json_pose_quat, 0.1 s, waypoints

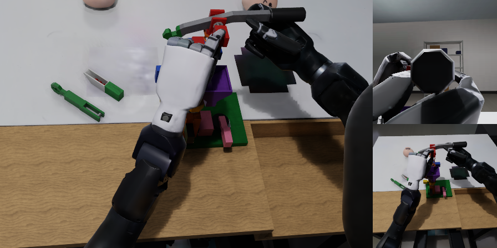R 532 -22 354, -5 90 43, 100 6 -1, 9, tips -4 100 166, -3 130 182, -16 93 120, -33 96 122, -55 97 120. L 482 31 347, 80 -60 -6, 8 0 100, 18, tips 0 113 157, 0 155 167, 8 104 106, 27 105 107, 46 109 110. Camera 3 195 849, 53 -16 -83, -9 -99 13
{"right": {"position": [0.532, -0.022, 0.354], "rotation": [0.617, -0.371, -0.386, -0.576], "gripper": 0.009, "thumb": [-0.004, 0.100, 0.166], "index": [-0.003, 0.130, 0.182], "middle": [-0.016, 0.093, 0.120], "ring": [-0.033, 0.096, 0.122], "little": [-0.055, 0.097, 0.120]}, "left": {"position": [0.482, 0.031, 0.347], "rotation": [0.619, 0.644, 0.343, 0.290], "gripper": 0.018, "thumb": [0.000, 0.113, 0.157], "index": [0.000, 0.155, 0.167], "middle": [0.008, 0.104, 0.106], "ring": [0.027, 0.105, 0.107], "little": [0.046, 0.109, 0.110]}}

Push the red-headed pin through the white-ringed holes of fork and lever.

{"right": {"position": [0.530, -0.020, 0.352], "rotation": [0.615, -0.367, -0.393, -0.577], "gripper": 0.000, "thumb": [-0.003, 0.099, 0.167], "index": [-0.003, 0.129, 0.181]}, "left": {"position": [0.492, 0.032, 0.343], "rotation": [0.621, 0.641, 0.339, 0.298], "gripper": 0.000, "thumb": [0.000, 0.112, 0.158]}}
